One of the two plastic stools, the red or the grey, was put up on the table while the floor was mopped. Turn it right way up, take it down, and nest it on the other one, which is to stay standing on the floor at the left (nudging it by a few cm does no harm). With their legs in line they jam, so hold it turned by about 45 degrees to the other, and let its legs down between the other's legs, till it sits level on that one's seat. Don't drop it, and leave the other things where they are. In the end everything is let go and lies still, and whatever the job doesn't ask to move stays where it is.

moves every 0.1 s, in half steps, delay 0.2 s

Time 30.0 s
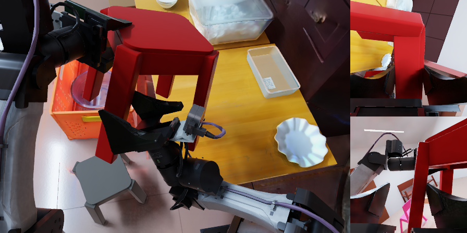C561 R479603314455431556534545582087 L479601354548538579515408536058

R548574537471530480500 L494442506527512490490
R526592557466532470500 L486462525530518492490
R503610574460534462500 L478478537530522494490
R483624583457532461500 L490468525528522492490
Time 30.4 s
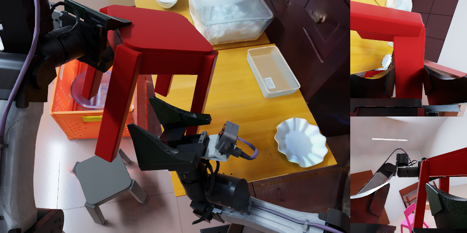C561 R493595306463423552532542585087 L478602356547537580517407534058

R473630586455528461500 L508448505525522490490
R467632586454526463500 L527426482527524486490
R467628584454526465500 L530414472527524482490
R471626584456526465500 L530412470527524482490
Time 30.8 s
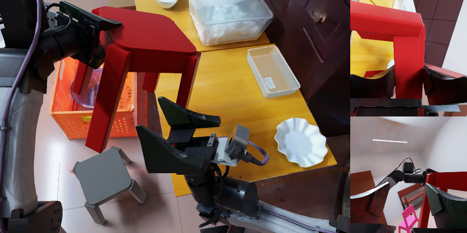C561 R495596305462424552535540585087 L472610363545540580520408534058

R471624584456526467500 L530414470525522482490
R471624582454526467500 L528418470523522483490
R471624582454526467500 L528418470523520483490
R471624582456526467500 L526418470523520483490
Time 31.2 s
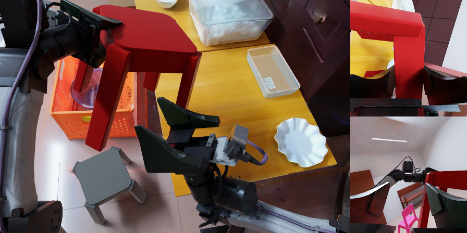C561 R494596306462424552536540584087 L472609363546538580521408532058

R473624584456526467500 L528418470523520483490
R473624584454526467500 L526418470523520483490
R473624582454524467500 L526418470523520483490
R473624582454524469500 L526418470523520483490
R500500500500500500500 L500500500500500500490
R500500500
R501508512494504498500
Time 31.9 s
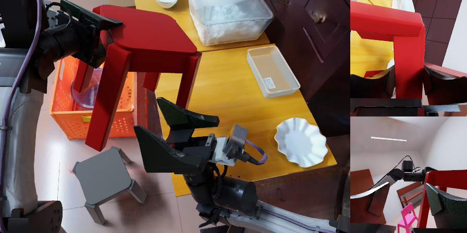C561 R494596305460423551535538585087 L472609363546538580521408532058

R489534543479512491500 L506492496
R472558564467514484500 L511484491502508492490
R457588589452520477500 L513470487505508490490
R451614609440526472500 L515458485507506488490
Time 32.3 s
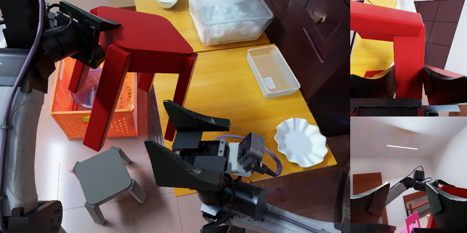C561 R499588297465414536527528592087 L470611364542540581523409534058

R451612609440526472500 L515458485507506488490
R453612607442526472500 L513460485507506488490
R454608603446524471500 L513460485507508488490
R452608599446522471500 L515460485507508488490
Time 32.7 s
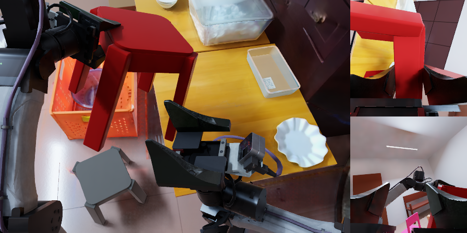C561 R499588298466414539527530591087 L470611364542540581522409534058

R450608599448522471500 L515460485507508488490
R452608599448522471500 L515460485507508490490
R452608599448522471500 L513460485507508490490
R454606597448522471500 L513460485507508490490
R454606597448522471500 L515460485507508490490
R454606597448522471500 L515460485507508490490
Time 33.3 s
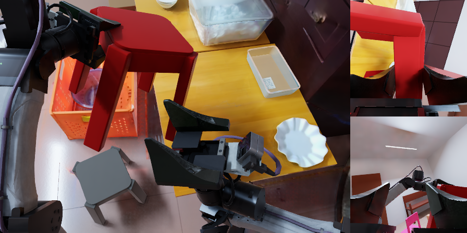C561 R499588298466415539528530591087 L470611364542540581522409534058

R454606597448522471500 L513460485507508490490
R454606597448522471500 L515460485507508490490
R455626607440528468500 L517448481511508485490
R462616597444524471500 L517446481511508485490
R470620596444528471500 L519434477513510483490
R483606585448526477500 L520430475515512483490
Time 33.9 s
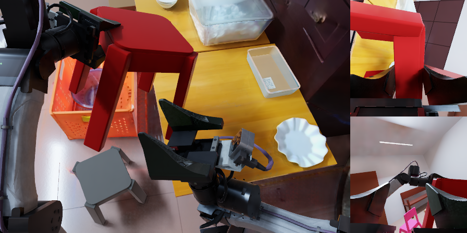C561 R493597304460423550534538586087 L470611364542540581521409534058

R491612587446530477500 L526418470519516481490
R491626589444532473500 L532408466523520479490
R493628587446534469500 L536402462525526478490
R497626582450532469500 L539394457529530478490
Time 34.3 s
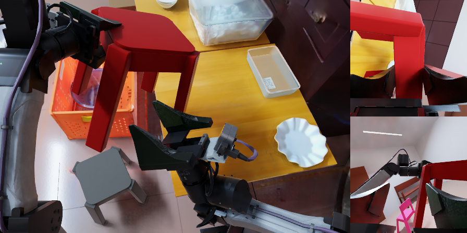C561 R491605310458433561542546578087 L472610364545540580519408535058

R510600571458532473500 L518424467529534484490
R522580563466530476500 L495458480527536490490
R527564552473528480500 L483476487524532495490
R535550546477528485500 L469508486518530501490
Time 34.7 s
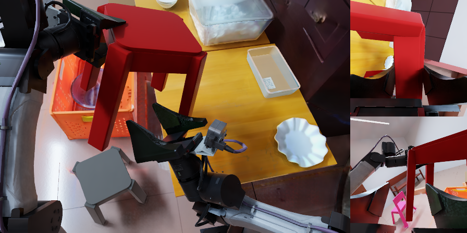C561 R489614316455445571551549570087 L474606362555532577518405527058

R539542544479526487500 L471526480514534501490
R541540544481526487500 L474538476512538501490
R539542546481526487500 L474544468510540499490
R535540542483522489500 L474544464510540499490
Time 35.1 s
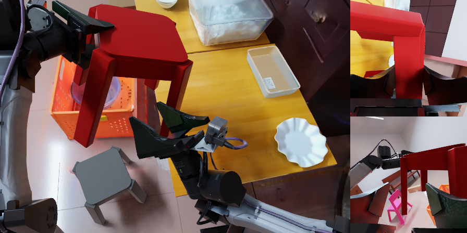C561 R492615319457448574556549567087 L466613362560532573523405523058

R528542538483520489500 L480542461510540495490
R522542535483518489500 L481548455506540494490
R520540529483516491500 L481554451503540490490
R520538527483516491500 L485552449501540488490
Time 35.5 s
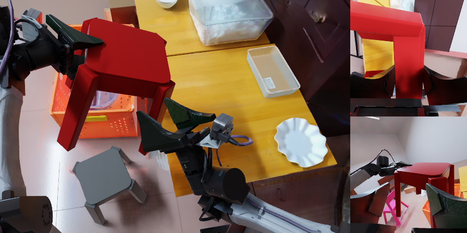C561 R494615321459449575559548565087 L458623360565533568529406518058

R520536525484516493500 L484558441499538482490
R520536525484516493500 L486562435497538478490
R520536525484516495500 L492556432495538476490
R520536525484516495500 L496550430496536472490
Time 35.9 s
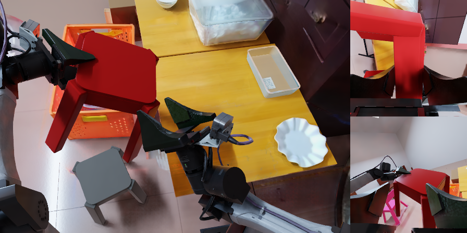C561 R494616322458449575560547565087 L451634357571534562534407512058

R520536525484516495500 L497550426498534470490
R520536525484516495500 L504538428494532466490
R520536525484516495500 L506538428494528462490
R517532523486516495500 L506540428495528458490
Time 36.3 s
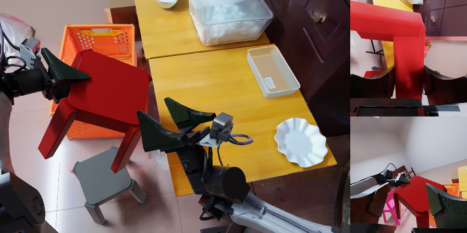C561 R494616322458450576560547565087 L446647353575535556538408507058

R517524521488514497500 L512524429493524456490
R515516517490512499500 L512524431493520454490
R515512515492512500500 L514526429493518452490
R515508513494510502500 L520506435491514450490
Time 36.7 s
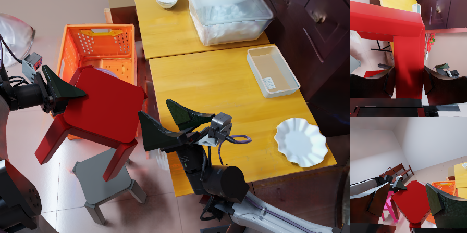C561 R495619323458454578563547562087 L442659348579535551540408501058

R513506511494510502500 L520512435491512448490
R513506511494510502500 L520514433491508446490
R513506511494510502500 L522496441489506445490
R513506511494510502500 L522500442487502445490
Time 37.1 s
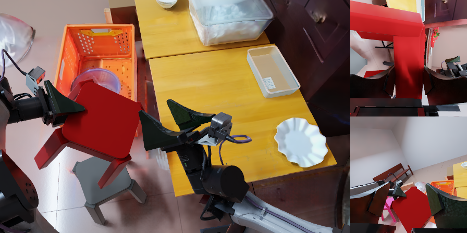C561 R495619323459454579564547561087 L440670343582533546540409494058

R513506509494508502500 L522498442487500445490
R511506509494508502500 L527480448485496445490
R511506509494508502500 L527478450480494443490
R511506509494508502500 L527472454480492443490
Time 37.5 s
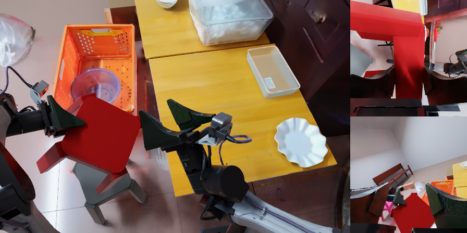C561 R495619323459454579564548561087 L438681338585532542540409489058

R511506509494508502500 L527466458478490443490
R511506509494508502500 L527466458476488441490
R511506509494508502500 L530460460474488441490
R511506509496508502500 L530454464472486442490
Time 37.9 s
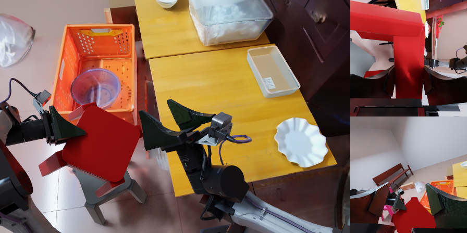C561 R495620323459454579564548561087 L438687334586531540540409484058

R510504507496508502500 L530446470470484442490
R506504506498506502500 L530442472468484442490
R506502504 L528440474468482442490
R504502504 L528444472466482442490
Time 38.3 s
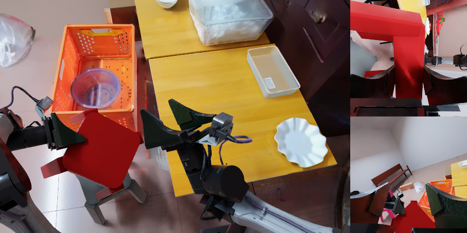C561 R496620324461455581565549558087 L438690332587530539539410481058

R504500504 L528444474466482444490
L528448474465484446490
L530452474465484446490
L528452474465484446490
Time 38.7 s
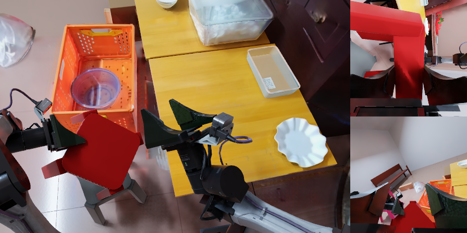C561 R496620324461456581565549558087 L438690331588527539537409480058

L528452474463484446490
L529452476463484448490
L529450476463486448490
L529450476463486450490
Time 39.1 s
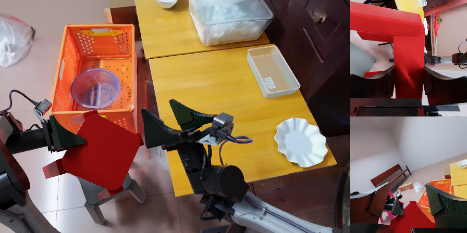C561 R497620325462456581565549557087 L438690331588526540536409480058

L529450476463486450490
L527448478463486450490
L527446478463486452490
L527444480463486452490
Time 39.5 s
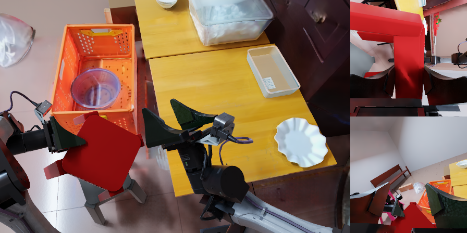C561 R497620325463455581565550557087 L438691331588525540535408480058

L527444480465486452490
L525444480465486452490
L525444480465486452490
L525442480463484452490
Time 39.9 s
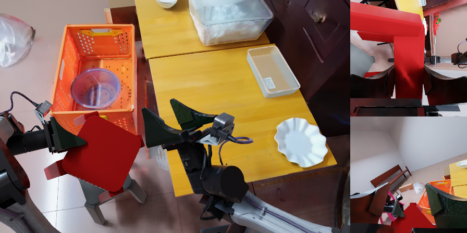C561 R497620325463455581565550557087 L438691330589525539534408480058

L525440482465484454490
L525440482465484454490
L525440482465484454490
L525440482465484454490
L525440482465484454490
L523438485467484454490
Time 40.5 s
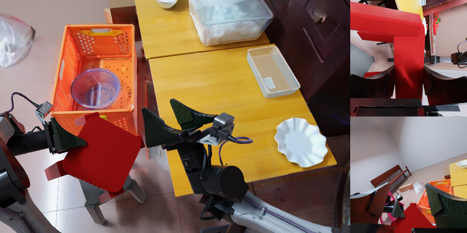C561 R497620325463455581565550557087 L438692330589524539534408481058

L521436487467484456490
L521436487467484456490
L521438487461482448490
L521440487454478441490
L519456489446474433490
L515470489439472426490
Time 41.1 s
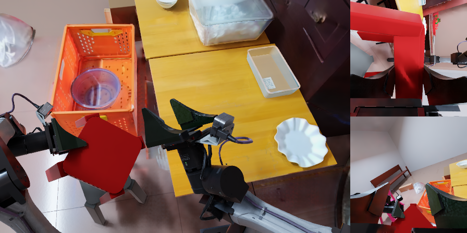C561 R497620325463455581565550557087 L439693330589524539533407482058

L508490494442472429490
L500504496446474437490
L494504502455476447490
L487506509463476452490
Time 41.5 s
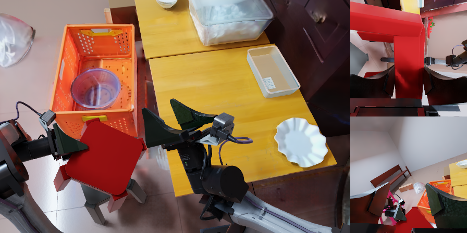C561 R497620325463455581565550557087 L439702328590518540522403495058

L483512517469478458490
L481518517471478460490
L489492513469480460490
L491492509467480460490
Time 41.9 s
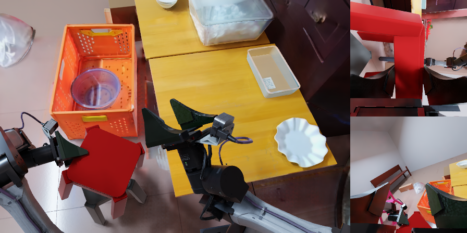C561 R497620325463455581565550557087 L435715329590517541519402498058

L489496509465482458490
L485512509465482458490
L492496502465482458490
L498494498461482456490
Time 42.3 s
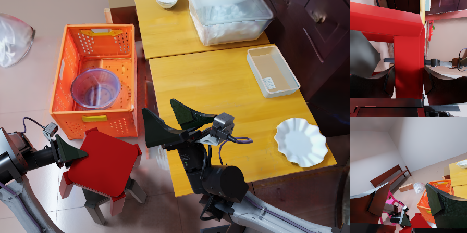C561 R497620325463455581565550557087 L432726331589516543520402495058

L496494500461484456490
L492506504461486456490
L494512498461486456490
L500502492457486455490
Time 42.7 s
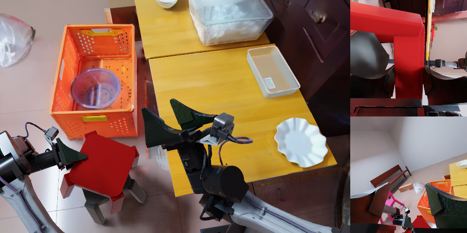C561 R497620325463455581565550557087 L429737333588516544521402494058

L503484490455486453490
L505472490453488453490
L507464488453488453490
L507460488455488453490
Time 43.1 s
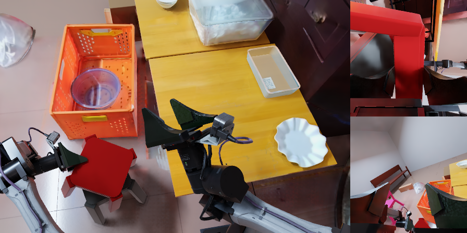C561 R497620325463455581565550557087 L426748334588516545521403493058

L509454485455488453490
L509450483457488455490
L511448483457488455490
L509446485457488455490
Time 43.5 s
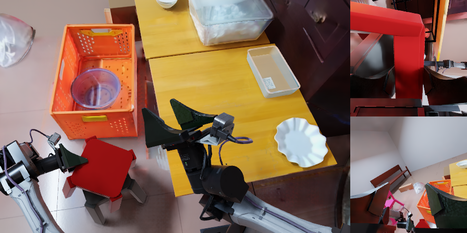C561 R497620325463455581565550557087 L425752335588516545521402493058

L509446485457488455490
L509446485457488455490
L511448485457488457490
L513448485459488456490
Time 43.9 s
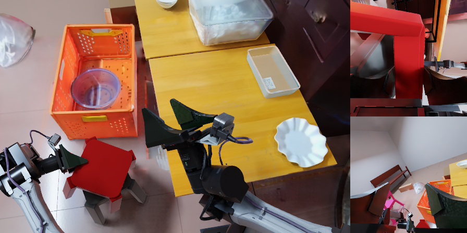C561 R497620325463455581565550557087 L424754335588515545520402494058

L513446485459488456490
L513444485459490458490
L515444485461490458490
L515444485461490458490
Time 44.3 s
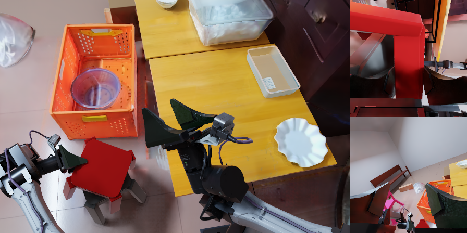C561 R497620325463455581565550557087 L424754335588515545519402495058

L515444485461490458490
L515444485461490458490
L515444485461490458490
L515444485461490458490
L515442485461490458490
L515440485461490460490
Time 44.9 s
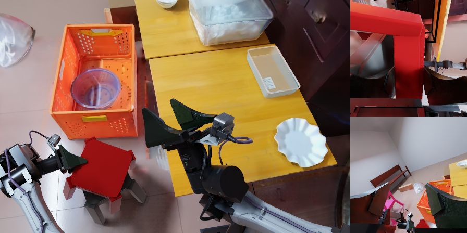C561 R497620325463455581565550557087 L424754335588515545518402496058

L515438489464492462490
L513436491464494464490
L513436491464494464490
L513436489464494464490
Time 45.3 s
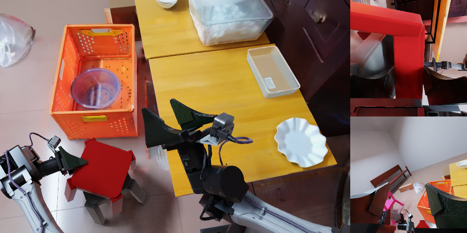C561 R497620325463455581565550557087 L424755334588514546517402497058

L515436489464494464490
L515436489464494464490
L513448489468494468490
L511460491472496472490
L517472485479496483530
L523480481486498497530
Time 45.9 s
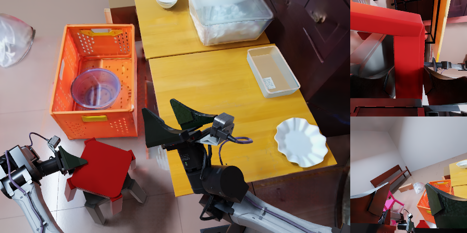C561 R497620325463455581565550557087 L424755334588513546517401497058

L529486478491500511526
L521486489497504524500
L502486506506506536500
L497494514508508540500
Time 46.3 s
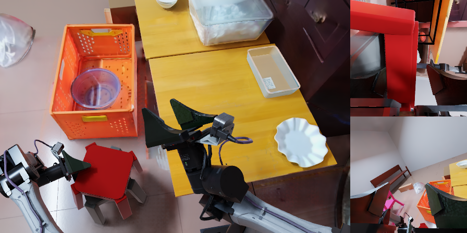C561 R497620325463455581565550557087 L429758329585515550516401502087

L485500515506508538500
L477500511504506534500
L461494510500506526500
L451486511497506520500
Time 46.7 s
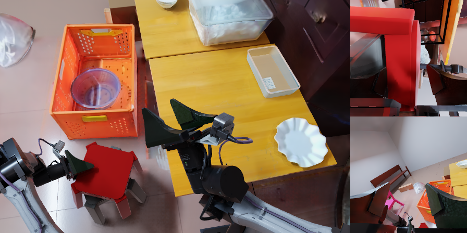C561 R497620325463455581565550557087 L428760331583525550532405495087

L433486512495508518500
L426488505493510514500
L459490483484508503500
L489504459476510494500
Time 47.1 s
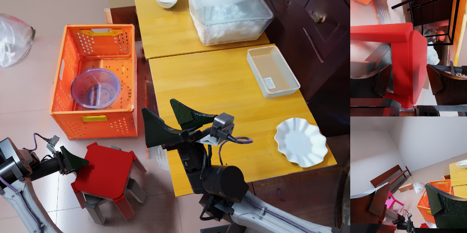C561 R497620325463455581565550557087 L415758340579531553543411488087

L511514445467512490500
L505512454471514492500
L505504456474512494500
L505500458476512494500
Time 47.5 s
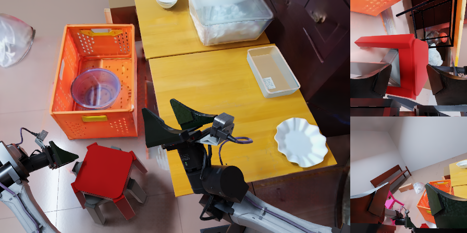C561 R497620325463455581565550557087 L410757341579531553543411488087

L511502455476512494500
L511504457476512494500
L511504457476512494500
L513506457476510494500
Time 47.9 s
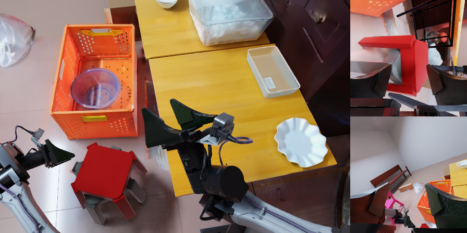C561 R497620325463455581565550557087 L407756342579531553543411488087

L513504457476510494500
L513504455476510494500
L513504457476512494500
L517508457476512494500
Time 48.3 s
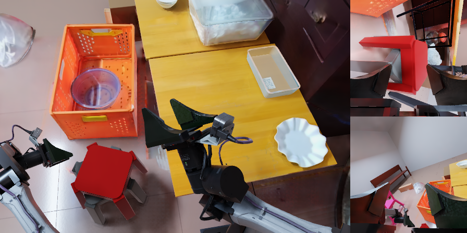C561 R497620325463455581565550557087 L405755342579531553543410488087

L523510454476512494500
L527510452476512494500
L525512454476512494500
L525512454478510493500
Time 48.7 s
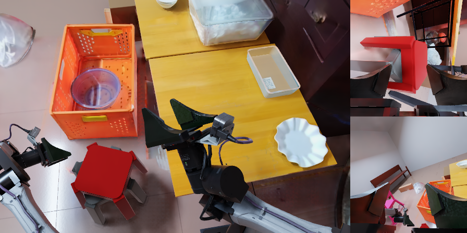C561 R497620325463455581565550557087 L404755342579531553543410488087

L525512456478510495500
L525512456478510495500
L525512456478510495500
L523510456478510495500
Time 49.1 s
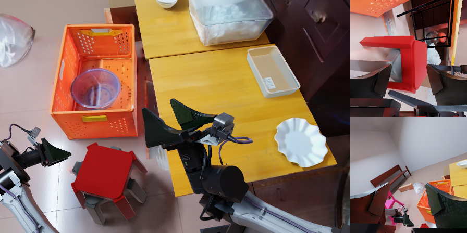C561 R497620325463455581565550557087 L404755342579531553542410489087

L523510458478510495500
L523510458478510495500
L523510458478510495500
L523510458478510495500
L523510458478510495500
L522508461480510495500
L520504467484508495500
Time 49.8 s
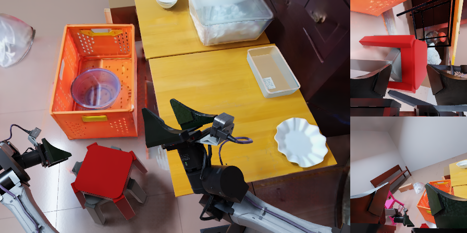C561 R497620325463455581565550557087 L405755341580532552542410490087

L514502475488506495500
L513500479490504495500
L513500481490504495500
L511500483490504495500
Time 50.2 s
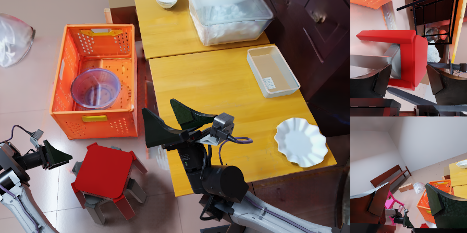C561 R497620325463455581565550557087 L406756339581534549542410492087

L511500483492504495500
L511500485492502495500
L509500487492502495500
L509500487492502495500
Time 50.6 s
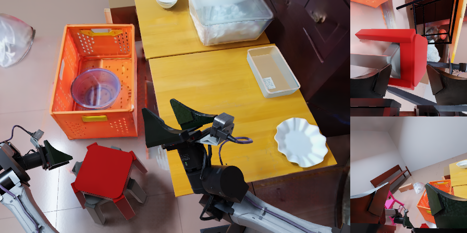C561 R497620325463455581565550557087 L406756338581534548542410493087

L509500487492502495500
L509500487492502495500
L509500487492502495500
L509500487492502495500
L507500490494502496500
L505500492
hold
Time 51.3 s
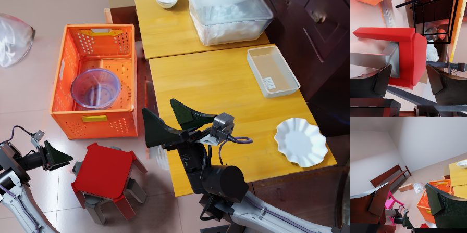C561 R497620325463455581565550557087 L407756337582533547540409495087

hold
hold
hold
hold
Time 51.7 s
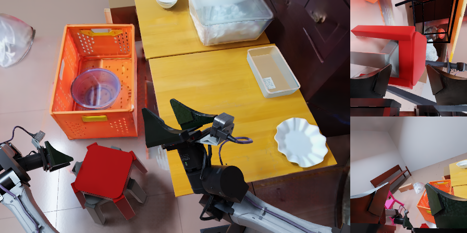C561 R497620325463455581565550557087 L407756337582534546540409495087

done
